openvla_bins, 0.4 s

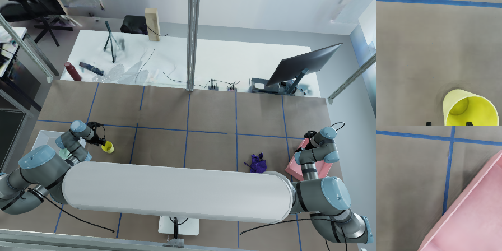R 777 206 1526, -6 54 84, 100 0 7, 88. L -626 136 1615, 10 44 89, 99 2 -12, 46. Camera 1637, 2 -43 -90

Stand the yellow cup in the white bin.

128 128 128 128 128 128 255 128 131 135 128 128 128 133
